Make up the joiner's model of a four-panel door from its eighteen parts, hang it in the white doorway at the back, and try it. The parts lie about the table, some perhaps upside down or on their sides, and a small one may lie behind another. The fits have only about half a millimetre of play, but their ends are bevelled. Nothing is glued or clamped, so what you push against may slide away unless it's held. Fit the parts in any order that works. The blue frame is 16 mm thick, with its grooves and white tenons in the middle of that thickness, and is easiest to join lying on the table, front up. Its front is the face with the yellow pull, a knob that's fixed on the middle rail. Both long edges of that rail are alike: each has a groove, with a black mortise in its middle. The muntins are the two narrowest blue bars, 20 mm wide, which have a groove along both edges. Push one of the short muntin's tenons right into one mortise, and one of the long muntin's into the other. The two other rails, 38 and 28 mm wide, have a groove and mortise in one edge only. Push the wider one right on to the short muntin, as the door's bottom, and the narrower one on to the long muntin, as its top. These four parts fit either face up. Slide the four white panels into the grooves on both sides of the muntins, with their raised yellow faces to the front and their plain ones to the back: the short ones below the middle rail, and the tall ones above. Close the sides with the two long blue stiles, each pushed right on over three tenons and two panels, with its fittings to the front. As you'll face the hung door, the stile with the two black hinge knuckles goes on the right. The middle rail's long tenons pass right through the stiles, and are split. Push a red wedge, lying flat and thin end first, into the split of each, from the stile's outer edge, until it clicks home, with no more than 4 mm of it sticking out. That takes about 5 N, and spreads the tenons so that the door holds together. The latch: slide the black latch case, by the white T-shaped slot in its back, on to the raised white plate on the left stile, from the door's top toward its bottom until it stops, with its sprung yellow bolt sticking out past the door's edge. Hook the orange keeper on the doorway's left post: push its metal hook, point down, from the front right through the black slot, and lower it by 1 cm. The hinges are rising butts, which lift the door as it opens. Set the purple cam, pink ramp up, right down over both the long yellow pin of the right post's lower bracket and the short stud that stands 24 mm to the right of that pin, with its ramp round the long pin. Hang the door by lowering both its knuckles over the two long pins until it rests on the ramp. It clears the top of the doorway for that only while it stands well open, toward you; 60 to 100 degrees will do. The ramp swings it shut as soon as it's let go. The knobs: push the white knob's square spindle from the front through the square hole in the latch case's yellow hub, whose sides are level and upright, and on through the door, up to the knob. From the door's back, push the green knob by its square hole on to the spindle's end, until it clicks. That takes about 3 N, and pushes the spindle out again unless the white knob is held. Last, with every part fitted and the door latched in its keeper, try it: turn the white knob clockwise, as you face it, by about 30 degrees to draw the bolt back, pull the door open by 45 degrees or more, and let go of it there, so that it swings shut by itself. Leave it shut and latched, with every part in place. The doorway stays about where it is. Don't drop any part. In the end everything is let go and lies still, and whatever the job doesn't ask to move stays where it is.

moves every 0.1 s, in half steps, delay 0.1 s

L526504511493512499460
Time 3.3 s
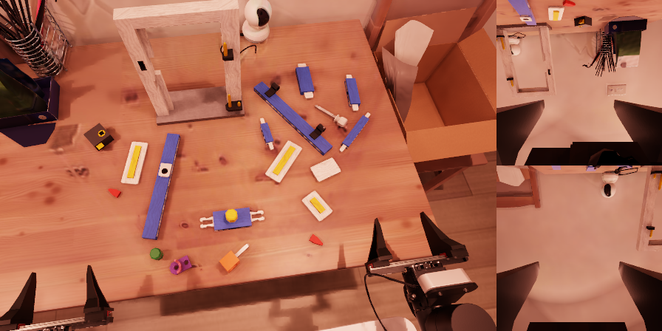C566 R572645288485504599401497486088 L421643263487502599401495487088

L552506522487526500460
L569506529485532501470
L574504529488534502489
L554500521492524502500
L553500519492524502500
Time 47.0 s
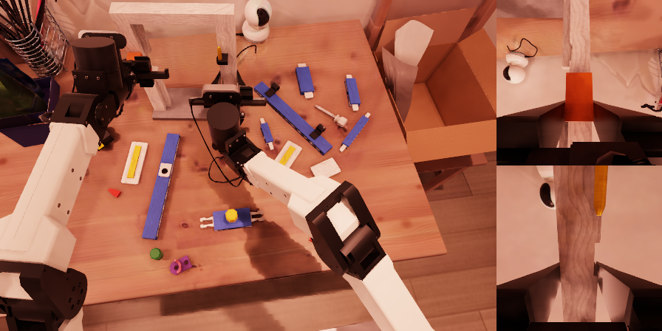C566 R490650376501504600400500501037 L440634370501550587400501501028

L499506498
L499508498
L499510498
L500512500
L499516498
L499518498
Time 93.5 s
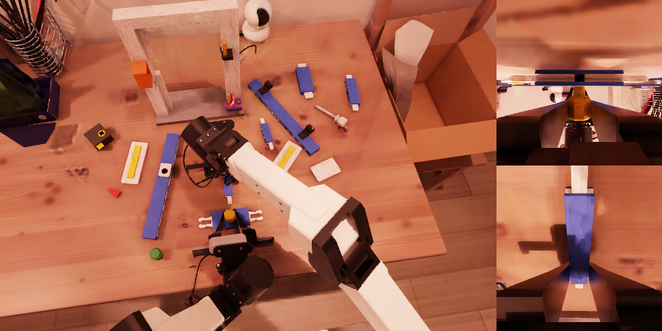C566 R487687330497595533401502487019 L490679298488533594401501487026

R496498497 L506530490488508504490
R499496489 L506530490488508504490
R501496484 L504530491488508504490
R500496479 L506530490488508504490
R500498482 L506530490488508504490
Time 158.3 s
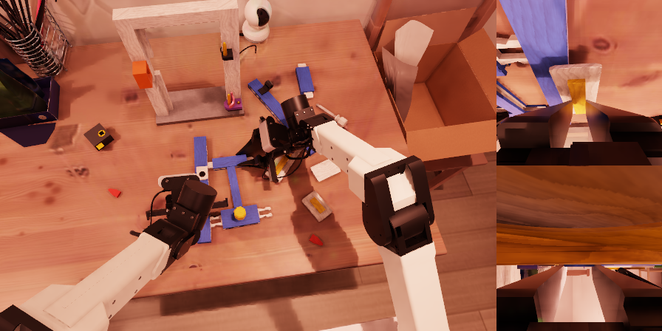C566 R494685335414550488514499401027 L466682310488577563401497485016

R486514482495498496490 L520490512
R486514482 L524490512504506498490
R486514482 L527488513504506495490
R486514482495498496490 L533488515504508495490
R486514482 L537488514505508493490
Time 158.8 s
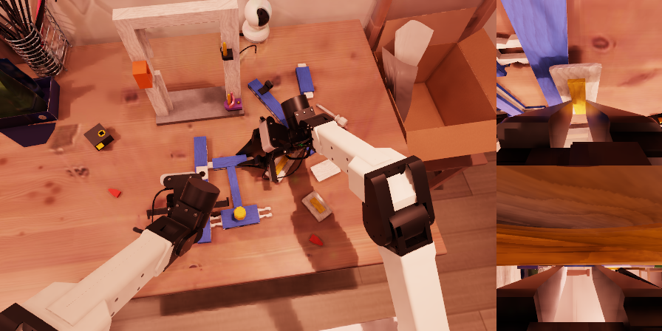C566 R494685335414550488513499401027 L466681310486577562401494485016

R486514482 L542488516507508492490
R486514482 L546490519506508490490
R486514482 L550488519507508487490
R486514482 L550488519507508483490
R486514482 L550490517509510482490
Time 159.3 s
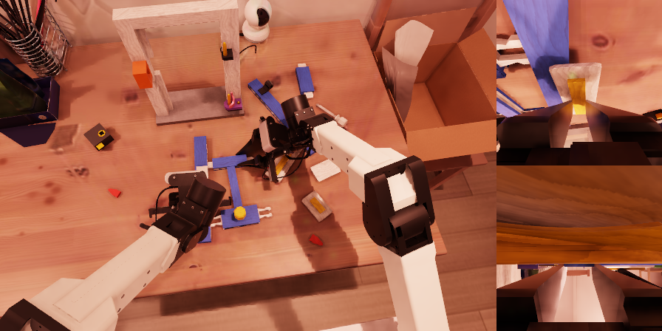C566 R494685335415550488513499401027 L466681310481577561402489484016

R486514482 L550490517509510482490
R486514482 L550488517509510482490
R486514482 L550490517509510482490
R486514482 L550490517509510482490
R486514482 L550490517509512482490
R486514482 L550488517509512482490
R486514482 L553488519508512480490
R486514482 L556488520509512479490
R486514482 L560488520509512479490
R486514482 L563488521508512477490
R486514482 L567486524510512477490
R485514481 L568486523510514477490
R485514481 L573486523509514475490
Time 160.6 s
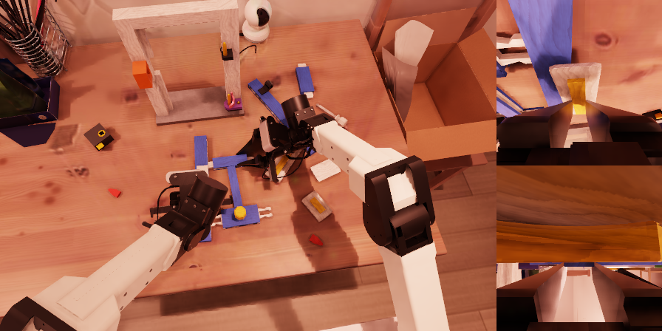C566 R494685335415551488513499401027 L466681311481577561402489483016

R484514482 L575486522509516475490
R483514480496496497490 L577486523511516474490
R483514480496496497490 L579486522510516472490
R482514478496496497490 L584484521510518472490
R482514478496496497490 L586484522509518470490
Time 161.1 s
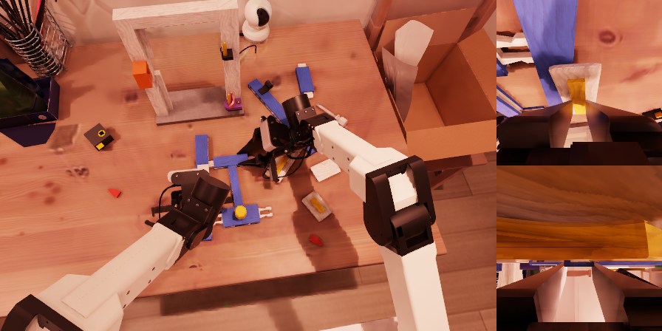C566 R495685335415551489512499401027 L467681311480577561402489482016

R481514476496494497490 L588484521509518470490
R479514477496494497490 L591484522511520469490
R478514475496494497490 L593484521511522469490
R477514474497494499490 L593484521510522468490
R477514474497494499490 L595484522510522468490
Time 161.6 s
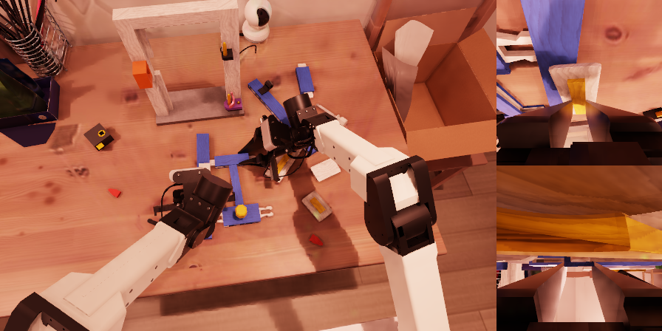C566 R495685336415552490511499401027 L468681312479576562402489481016

R477514474496494500490 L500500500500500500490
R474514473496492500490 L500500500
R474514473496492500490 L503498501
R474512473496492500490 L504498500
R474512473496492500490 L505498502
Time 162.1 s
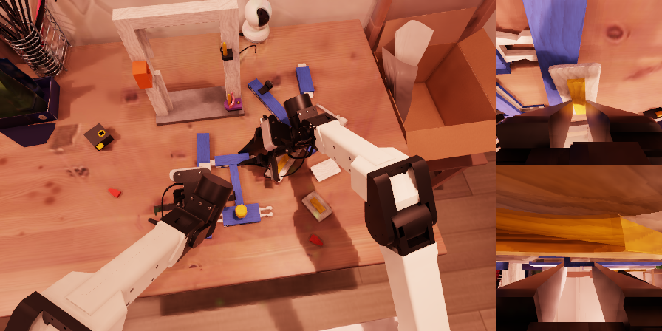C566 R495685336415552490511499401027 L468681313479576562403489481016

R474514473496492500490 L505498502
R474514473496492500490 L508498503
R476514472496494500490 L513498502503504496490
R474512473497494499490 L515496503502504495490
R475514475496494500490 L521496505503504494490
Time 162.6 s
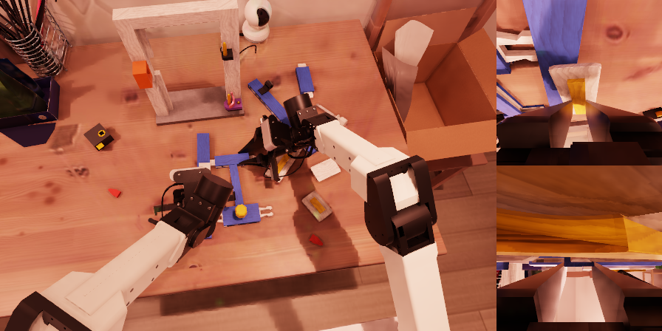C566 R495685336415551490511499401027 L468681312479576562403489481016

R476514472495494498490 L523496506503506492490
R474514473495492498490 L526496507503506492490
R475514475495494498490 L531496507503508489490
R476514472495494498490 L536494508503508489490
R474514473496494500490 L539494509504508486490
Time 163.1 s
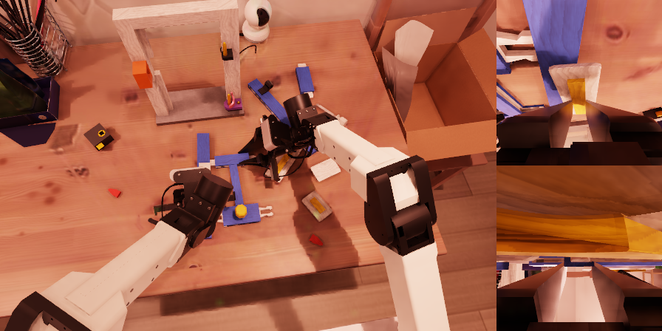C566 R495685336415552490511499401027 L468681312479576562403489481016

R475514475496494500490 L541494510504510486490
R477514474495494498490 L546494510505510484490
R474514473495494498490 L549492511505512484490
R474514473495494498490 L500500500500500500490
R476514472495494498490
R477514474495494498490 L501498502
R475514475495494498490
R476514472495494498490 L505498502
R476514472495494498490 L510498502501502497490
R476514472495494498490 L514496504502504495490
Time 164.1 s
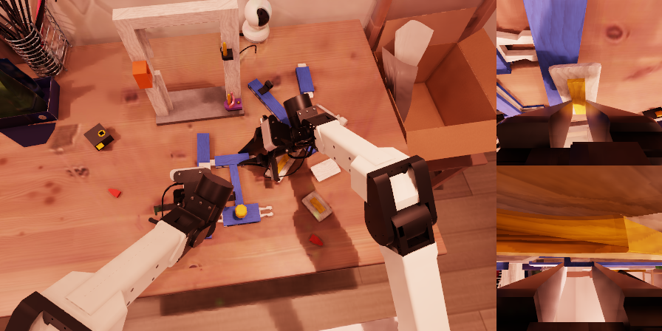C566 R495685336415551490511499401027 L468681312479576561403489481016

R477514474495494498490 L518496504502504495490
R475514475495494498490 L521496505503504492490
R477514474495494498490 L523494506503506492490
R476514472495494498490 L528494506503506489490
R476514472495494498490 L531494508503508489490
R477514474495494498490 L536494508505508488490
R475514475495494498490 L539492509504508486490
R476514472495494498490 L543492509506510486490
R476514472495494498490 L546492510505510484490
R475514475496494500490 L549490512507512483490
R477514474495494498490 L500500500500500500490
R474512473495494498490
R476514472495494498490 L500498500
R476514472495494498490 L501498502
R475514475495494498490 L498498501
R474514473495494498490 L493498499
R476514472495494498490 L494498501
R476514472495494498490 L493498504
R477514474495494498490 L499496503504506491490
R477514474495494498490 L504494500506512481490
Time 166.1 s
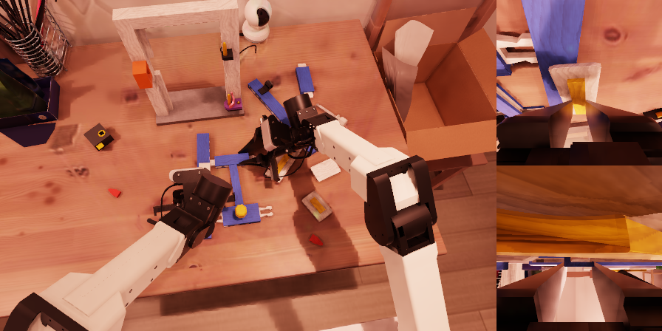C566 R495685336415552490511499401027 L468681312481577561402490482016

R477514474495494498490 L505496502505510484490
R477514474495494498490 L505498506504506491490
R476514472495494498490 L506496508504504495490
R477514474495494498490 L508494507
R477514474495494498490 L508496507
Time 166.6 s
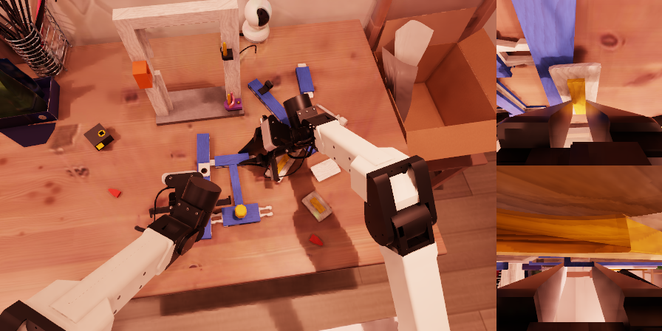C566 R495685336415552490511499401027 L467681311488577563401496485016

R477514474495494498490 L508496507
R477514474495494498490 L506494508
R477514474495494498490 L508494507
R477514474495494498490 L508494507
R477514474495494498490 L508496507
R477514474495494498490 L510498506503504496509
R477514474495494498490 L510498506
R477514474495494498490 L510500506
R477514474495494498490 L510500506
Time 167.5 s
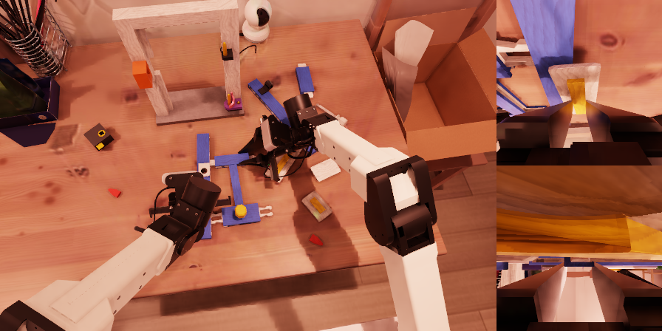C566 R495685336415552490511499401027 L467681311488577563401496486016

R477514474495494498490 L510500506
R477514474495494498490 L510500506
R477514474495494498490 L510500506
R477514474495494498490 L510500506
R477514474495494498490 L510500506
R477514474495494498490 L510500506
R477514474495494498490 L510500506
R477514474495494498490 L510500506
R477514474495494498490 L510496506
R477514474495494498490 L510494506
R477514474495494498490 L510494506
R477514474495494498490 L510494506
R477514474495494498490 L510496506
R477514474495494498490 L510494506
R477514474495494498490 L510494506
R477514474495494498490 L510494506
R477514474495494498490 L510494506
R477514474495494498490 L510496506
R477514474495494498490 L510494506503502496490
R477514474495494498490 L510494506
R477514474495494498490 L510494506
R477514474496494500490 L510494506
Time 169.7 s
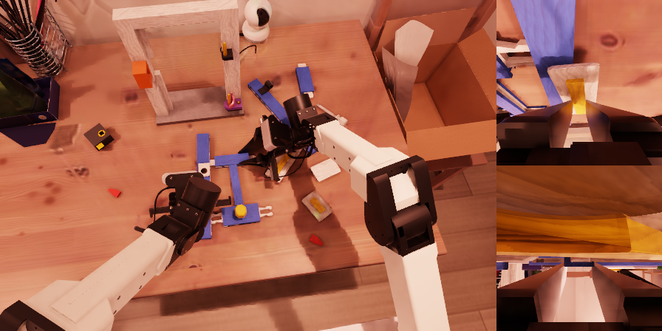C566 R495685336415552490511499401027 L467682311488577563401496486016

R477514474495494498490 L510494506
R477512474495494498490 L508494507
R477512474495494498490 L510494506
R477514474495494498490 L510494506
R477514474495494498490 L510494506
R477514474495494498490 L510494506
R477514474495494498490 L510494506
R477514474495494498490 L510496506
R477514474495494498490 L510496506
R478514471495492498490 L514494509
R477514469493492499490 L517492511504504498490
R477514469493492499490 L522492511504506498490
R477514469493494499490 L525490514503508496490
R477514469493494499490 L529490516503508496490
R477514469493494499490 L533490516503510494490
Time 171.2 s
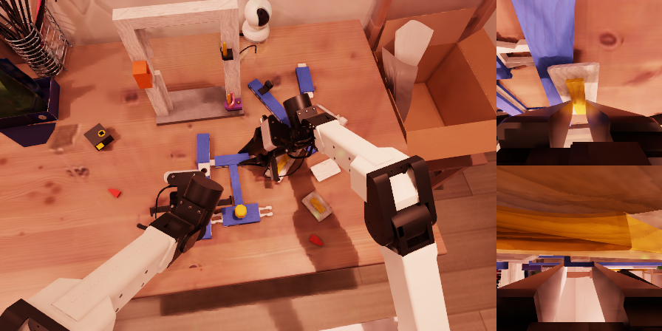C566 R495685336415552490511499401027 L467681311486578561401493486016

R477514469493492499490 L539490518505510493490
R477514469493492499490 L543490518506510490490
R477514469493492499490 L548490518508508489490
R477514469493492499490 L553490519509510486490
R477514469493492499490 L553490519508510485490
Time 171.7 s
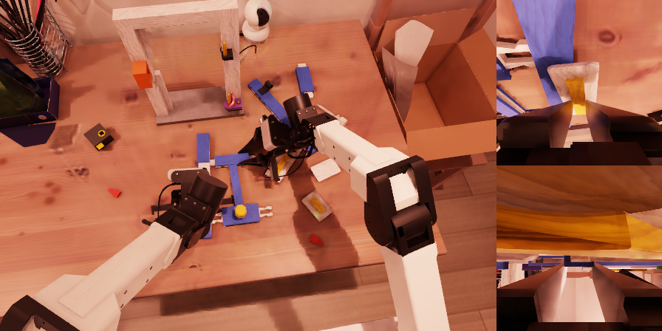C566 R495685336415552490511499401027 L467681311483578560402489486016

R477514469493494499490 L550490519509510482490
R477514469494494501490 L550492519509510482490
R477514469493494499490 L550492519508510480490
R477514469493492499490 L550490519508510480490
R477514469493492499490 L552492518508512480490
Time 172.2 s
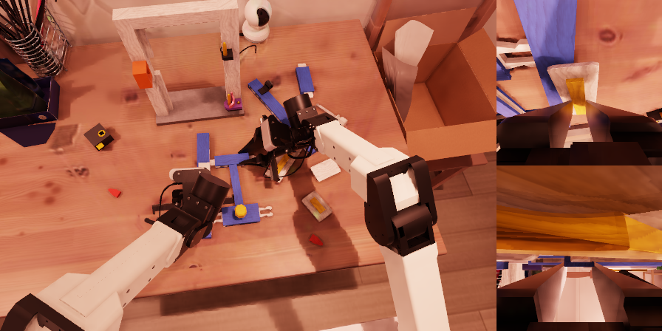C566 R495685336415552490511499401027 L467681312481578560402488485016

R477514469493492499490 L550492519509512482490
R477514469493492499490 L550490519509512482490
R477514469493492499490 L555490519508512480490
R479514468493492499490 L559490521509514479490
R477514469494492501490 L561490522509514479490
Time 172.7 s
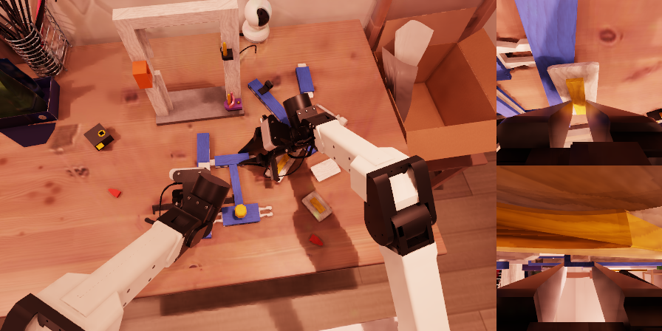C566 R495685336415552490511499401028 L467681312481578560402488485016

R476514467493494499490 L564488523508516477490
R477514469494494501490 L567488524510516477490
R477514469493492499490 L571488524509518475490
R476514467493492499490 L574488524511518474490
R476514467493492499490 L578488527511520474490
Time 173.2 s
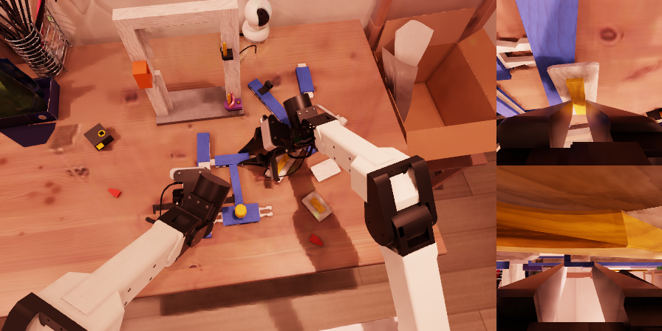C566 R495685336415552490511499401028 L468681312481578560402487485016

R476514467494492501490 L580486528510520472490
R476514467494492501490 L585486528510520472490
R476514467494492501490 L500500500500500500490
R475514466493492499490 L500500500
R475514466493492499490 L503498501
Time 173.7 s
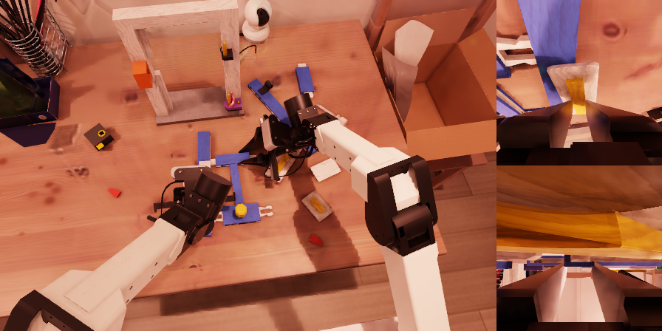C566 R496685336415552491511499401028 L468681313481578560402487485016

R475514466493492499490
R475514466493492499490 L508498503
R475514466493492499490 L511498503501504497490
R475514466493492499490 L514498504502504495490
R475514466493492499490 L518496504503504494490
R475514466491492500490 L522496507503506494490
R475514466493492499490 L524496508504506491490
R475514466493492499490 L529496507504508491490
R475514466491492500490 L532494510503508489490
R475514466491492500490 L535494511505510488490
R475514466491492500490 L538494512505510488490
R475514466493492499490 L543494513506512486490
R475514466493492499490 L500500500500500500490
R475514466491492500490
R475514466491492500490 L500498500
R475514466491492500490
R475514466491492500490 L505498502
R475514466491492500490 L508498503501502497490
R475514466491492500490 L511498503503504496490
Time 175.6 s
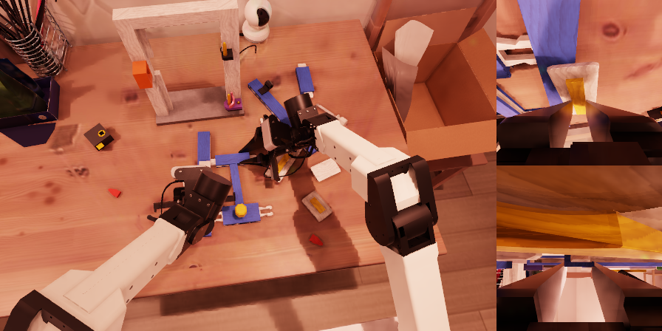C566 R496685336415552491511500401028 L468681313480578560402487485016

R475514466491492500490 L516496505503504494490
R475514466491492500490 L519496506503506494490
R475514466491492500490 L522496507503506492490
R475514466491492500490 L527494508503508492490
R475514466491492500490 L530494509504508491490
R475514466491492500490 L532494510503508489490
R475514466491492500490 L535494511505510488490
R475514466491492500490 L540492511504510486490
R475514466491492500490 L500500500500500500490
R475514466491492500490
R475514466491492500490 L500498500
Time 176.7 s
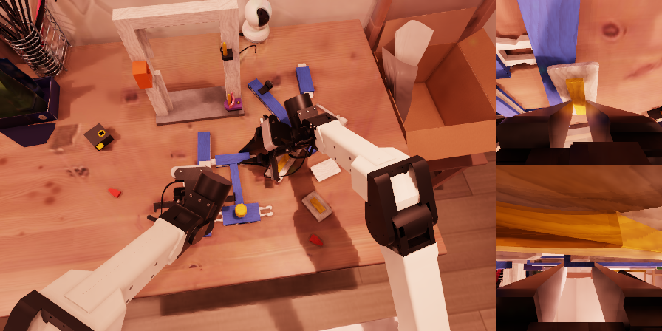C566 R496685336415552491511500401027 L468681313480578560402487485016

R475514466491492500490
R475514466491492500490 L496498500
R475514466491492500490 L492498502
R475514466491492500490 L492498502
R475514466491492500490 L493498504
R475514466491492500490 L498496505504504495490
R475514466491492500490 L502496508506508490490
R475514466491492500490 L506494511507512487490
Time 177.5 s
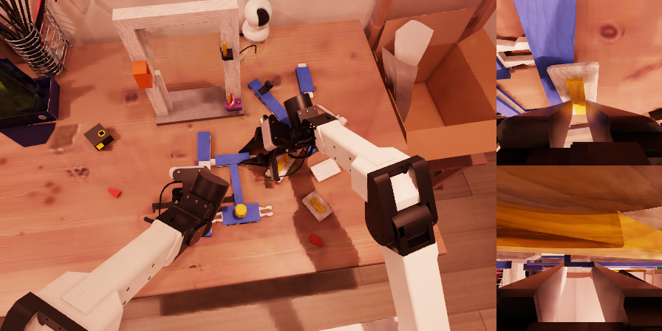C566 R496685336415552491511500401027 L467681312483578560401489487016

R475514466491492500490 L511492512506514486490
R475514466491492500490 L513494511505512488490
R475514466491492500490 L515498510504508491490
R475514466491492500490 L515496510505506493490
R475514466491492500490 L515496510505506493490
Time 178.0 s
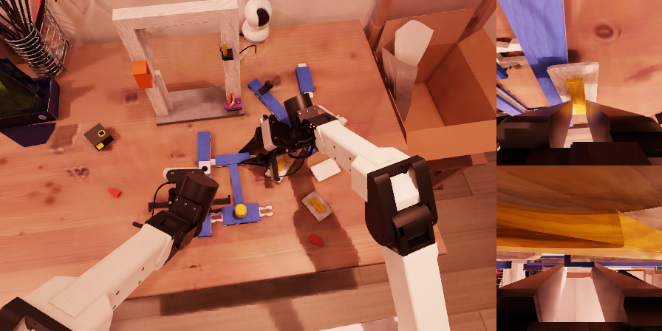C566 R496685336415552491511500401027 L467681313489578562401493491016

R475514466491492500490 L515496510505506493490
R475514466491492500490 L515496510503506494490
R475514466491492500490 L515496510503506494490
R475514466491492500490 L515496510503506494490
R475514466491492500490 L515496510503506494490
R475514466491492500490 L515496510503504494490
R475514466491492500490 L516498509503506494509
R475514466491492500490 L518500509503506494500
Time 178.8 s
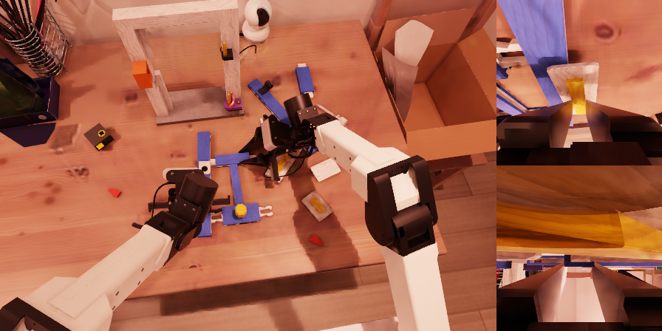C566 R496685336415552491511500401027 L467681313490578562401494492016

R475514466491492500490 L518500509503506494500
R475514466491492500490 L518500509503504494500
R475514466491492500490 L518500509503504494500
R475514466491492500490 L518500509503504494500
R475514466491492500490 L518500509503504494500
R475514466491492500490 L518500509503504494500
R475514466491492500490 L516500509503504494500
R475514466491492500490 L516500509503504494500
R475514466491492500490 L518500509503504494500
R475514466491492500490 L518500509503504494500
R475514466491492500490 L518496509503504494500
R475514466491492500490 L518490509503504494500
R475514466491492500490 L516492509503504494500
R475514466491492500490 L516492509503504494500
